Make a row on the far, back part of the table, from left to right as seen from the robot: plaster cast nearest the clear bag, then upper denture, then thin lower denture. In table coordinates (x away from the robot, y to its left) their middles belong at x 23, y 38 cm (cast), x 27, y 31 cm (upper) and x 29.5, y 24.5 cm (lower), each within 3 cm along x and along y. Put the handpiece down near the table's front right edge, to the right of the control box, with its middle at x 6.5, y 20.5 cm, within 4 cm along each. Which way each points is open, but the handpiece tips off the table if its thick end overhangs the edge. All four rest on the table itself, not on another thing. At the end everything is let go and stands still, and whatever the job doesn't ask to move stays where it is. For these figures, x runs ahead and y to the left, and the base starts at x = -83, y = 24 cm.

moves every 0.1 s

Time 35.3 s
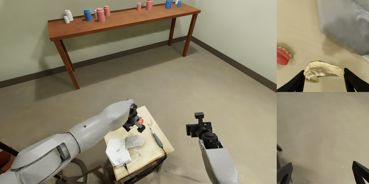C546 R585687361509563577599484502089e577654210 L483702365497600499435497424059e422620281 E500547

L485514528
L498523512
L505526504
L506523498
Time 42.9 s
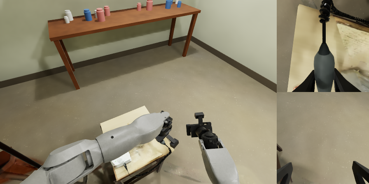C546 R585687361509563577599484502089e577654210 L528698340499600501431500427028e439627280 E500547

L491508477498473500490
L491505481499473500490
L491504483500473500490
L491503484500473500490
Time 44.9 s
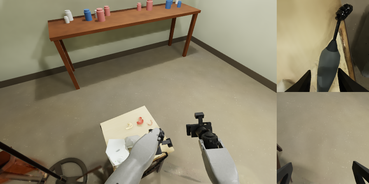C546 R585687361509563577599484502089e577654210 L519712328500600500517500401041e460651237 E500547

L503505493
L501503496
L500501498
hold
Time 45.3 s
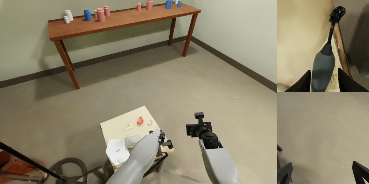C546 R585687361509563577599484502089e577654210 L520713326500600499516499401041e460651236 E500547

hold
hold
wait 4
L499492500
L499483501
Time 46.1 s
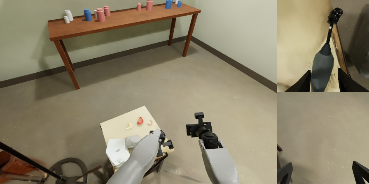C546 R585687361509563577599484502089e577654210 L520711326500600498516498401041e460651236 E500547

L492474505501504500500e498500499
L484470508501508500500e494500501
L469474516501515500500
L456480520501521500500
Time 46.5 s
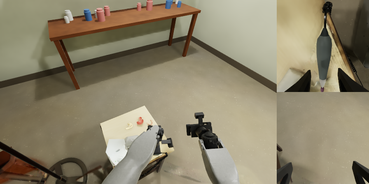C546 R585687361509563577599484502089e577654210 L516702327501600498499498400041e455651237 E500547

L440486526501522502505
L433484532502520502505
L432484534502516501515e442482525
L432486532502513501513e442479524
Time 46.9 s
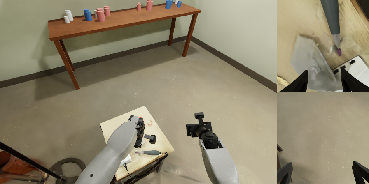C546 R585687361509563577599484502089e577654210 L493697337501600498473498404053e438647244 E500547

L425486535502511502520e443476523
L421485536502510502514
L424487534501509502521
L429487532501509501514
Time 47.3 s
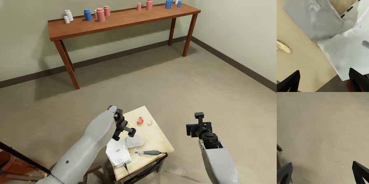C546 R585687361509563577599484502089e577654210 L466693348500600499458499409078e420639250 E500547

L442488527501508501515e461474518
L453490522501506501509e465474517
L467491516501503502506
L484494508
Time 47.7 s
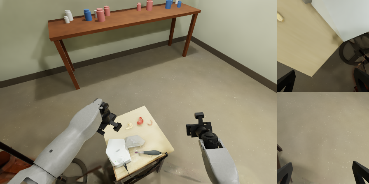C546 R585687361509563577599484502089e577654210 L450690356499600499452499412089e410632255 E500547

L499497503
L502499501
L502499501
L501498501
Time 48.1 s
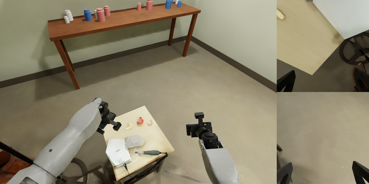C546 R585687361509563577599484502089e577654210 L450690356499600500452499412089e410632255 E500547

hold
hold
hold
hold
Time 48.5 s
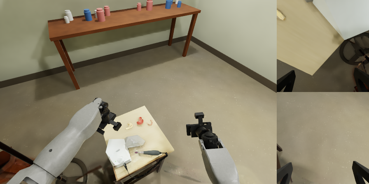C546 R585687361509563577599484502089e577654210 L450690356499600500452499412089e410632255 E500547

hold
hold
hold
hold
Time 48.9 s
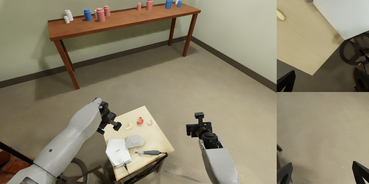C546 R585687361509563577599484502089e577654210 L450690356499600500452499412089e410632255 E500547

hold
hold
hold
hold
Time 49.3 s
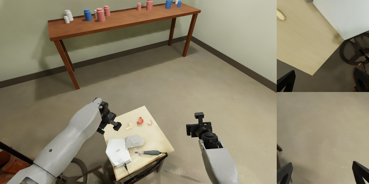C546 R585687361509563577599484502089e577654210 L450690356499600500452499412089e410632255 E500547

done
